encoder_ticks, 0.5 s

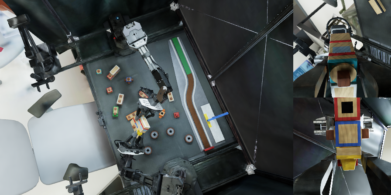R joints 59 11 38 -92 109 5, -125 -154 262, 64 72 27, -65 31 70, 31. L joints 9 27 -26 -55 77 -156, -97 -90 259, -76 -32 -56, 65 -31 -70, 31. Camera -107 -197 1349, 8 18 -98, 93 -37 1
2716,2175,2484,997,3293,2106,31,2150,2356,1754,1422,2922,274,31

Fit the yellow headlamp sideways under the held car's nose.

2719,2172,2492,997,3296,2106,0,2151,2357,1748,1425,2929,272,0
